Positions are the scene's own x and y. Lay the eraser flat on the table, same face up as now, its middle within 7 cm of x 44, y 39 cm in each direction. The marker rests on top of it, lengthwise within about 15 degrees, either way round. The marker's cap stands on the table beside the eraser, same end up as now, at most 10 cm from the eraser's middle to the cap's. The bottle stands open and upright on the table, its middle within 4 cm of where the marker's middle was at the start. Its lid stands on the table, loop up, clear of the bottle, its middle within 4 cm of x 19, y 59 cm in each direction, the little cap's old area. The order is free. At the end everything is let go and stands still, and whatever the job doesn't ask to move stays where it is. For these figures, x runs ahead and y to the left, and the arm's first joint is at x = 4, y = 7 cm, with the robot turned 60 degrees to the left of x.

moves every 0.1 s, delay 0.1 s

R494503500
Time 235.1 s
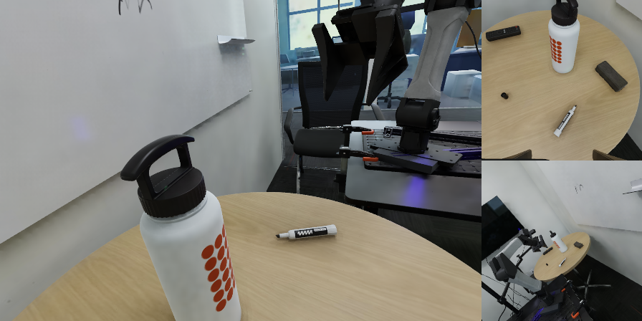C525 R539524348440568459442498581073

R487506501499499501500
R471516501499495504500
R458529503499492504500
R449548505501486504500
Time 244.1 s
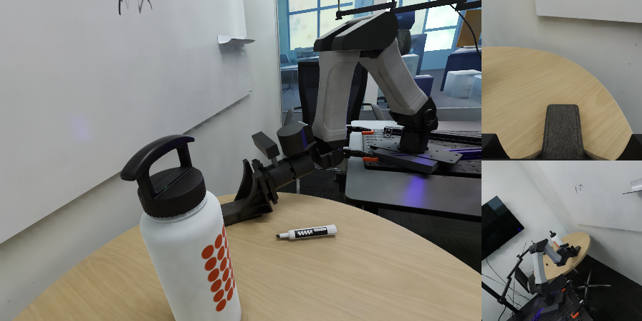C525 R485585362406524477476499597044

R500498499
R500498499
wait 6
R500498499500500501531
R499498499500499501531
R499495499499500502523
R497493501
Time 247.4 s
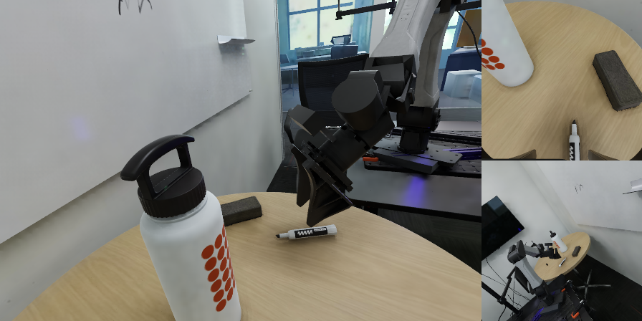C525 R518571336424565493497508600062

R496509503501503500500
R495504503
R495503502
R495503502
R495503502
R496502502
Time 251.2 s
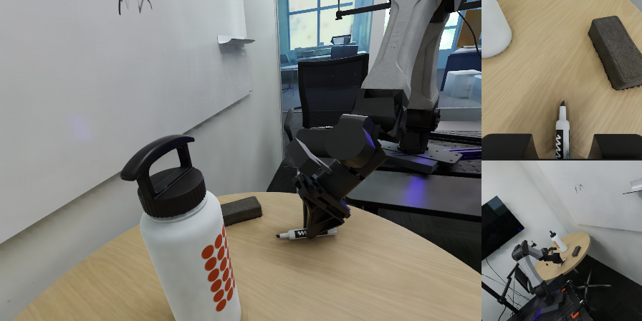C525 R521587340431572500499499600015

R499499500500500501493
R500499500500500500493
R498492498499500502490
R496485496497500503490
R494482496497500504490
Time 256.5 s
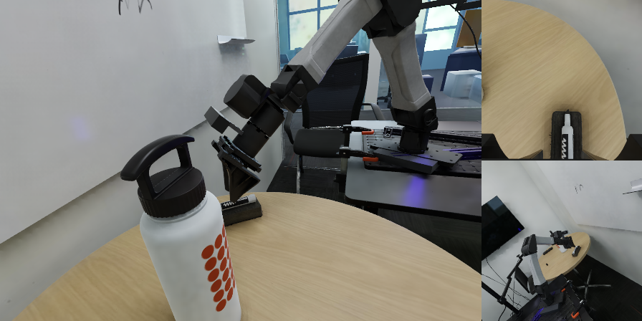C525 R486571355430568479471499596046

R562491437500489498500
R563494441500492498500
R561495445501494498500
R560494446501495498500
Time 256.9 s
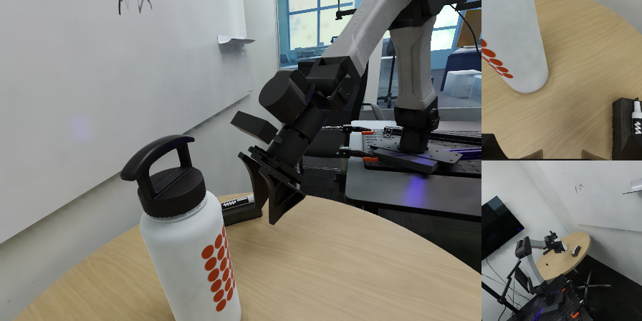C525 R505571332438571469454499589046

R560494446500495499510
R559493447500495499510
R558493447500495499506
R556491446500495499500
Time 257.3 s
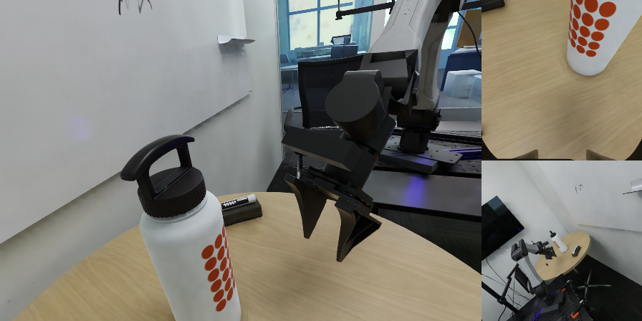C525 R526573313446576464443498582057

R548489444499494500500
R544492444499494500500
R533500460501495499500
R523503474501495498500
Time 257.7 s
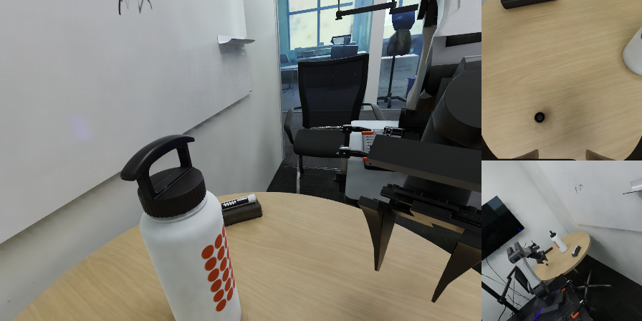C525 R540570296451576458434499575057

R506507483
R495511486
R492516487
R491517488
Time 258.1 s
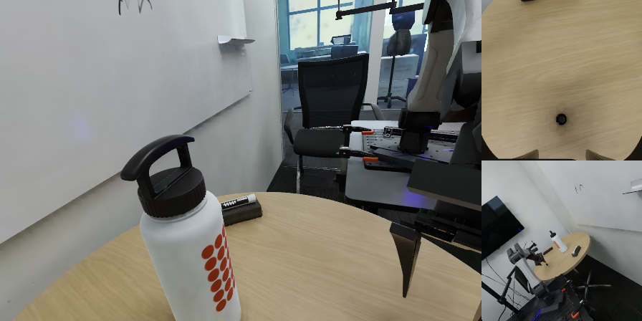C525 R543574290453578458431499573057

R493510491
R495502494
R497496495
R498495495
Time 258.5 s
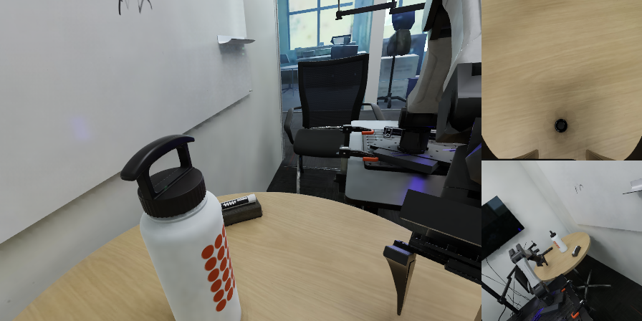C525 R542578289454579459432498573057

R498496496
R499497497
R499498498
R500498499
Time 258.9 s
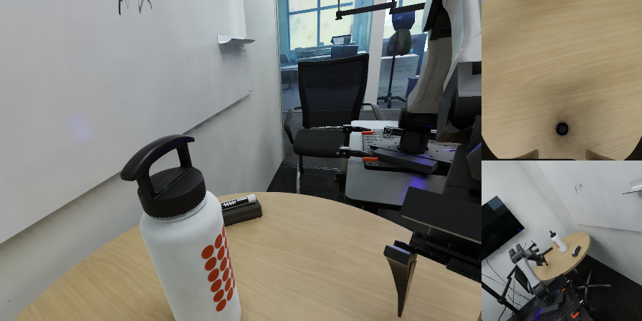C525 R541577287453578458432499573057

hold
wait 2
R497505498
R494510495
R489520491
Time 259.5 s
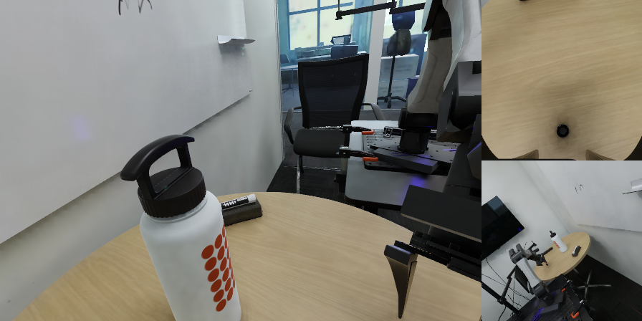C525 R541577287453577457432499573057

R486530489
R487529491
R490523494
R495511496
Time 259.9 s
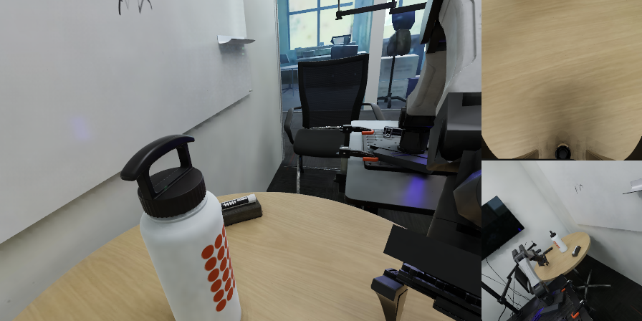C525 R536585283453577457433500574057

R497503496
R498501498
R499503499
R500504501
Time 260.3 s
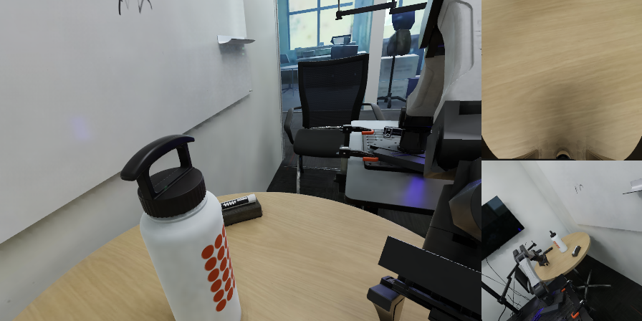C525 R535586282453577457433500574057

R500505501
R500504501
R500503501
hold
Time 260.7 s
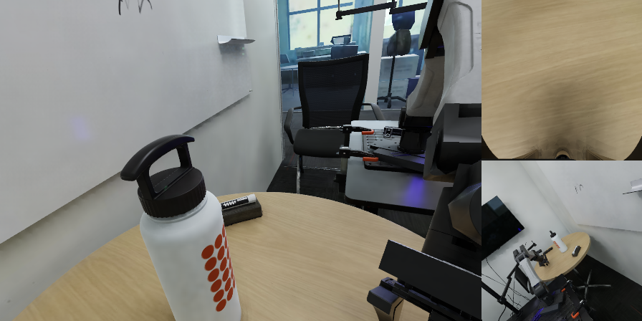C525 R535587282453577457432499573057

hold
hold
R500500500500500500460
R500500500500500500460
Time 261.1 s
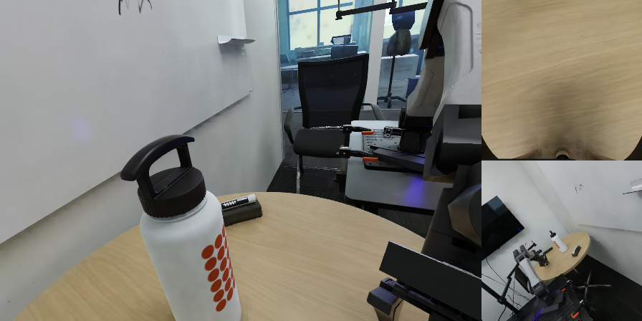C525 R535587282453577457432499573042

R500500500500500500466
R500500500500501500487
R500500500500501500493
R500500500500500500493
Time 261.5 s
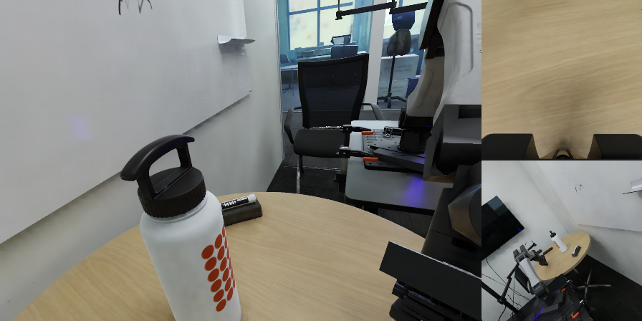C525 R535587282453577457432499573014

R500500500500500500493
R500494498499500501490
R499487497497500502490
R498483497497501502490
R498481498497502502490
